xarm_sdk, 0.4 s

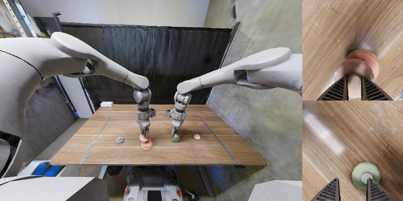R 339 -158 74, 0 -1 -100, 75 -66 0, 48. L 308 78 101, -1 0 -100, -75 -66 0, 24. Base. Camera -117 29 643, 87 0 -49, 1 -100 1
right.set_servo_cartesian([338.7, -158.2, 73.9, 180.0, 0.4, 49.0])
right.set_gripper_position(343)
left.set_servo_cartesian([308.4, 78.4, 101.3, 179.8, 0.4, -48.4])
left.set_gripper_position(167)
base.move(0.0, 0.0, 0.0)

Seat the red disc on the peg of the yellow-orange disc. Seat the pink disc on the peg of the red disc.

right.set_servo_cartesian([343.1, -176.1, 73.8, 179.9, 0.3, 49.0])
right.set_gripper_position(350)
left.set_servo_cartesian([302.9, 69.0, 100.3, 180.0, 0.2, -48.6])
left.set_gripper_position(126)
base.move(0.0, -0.3, 0.0)
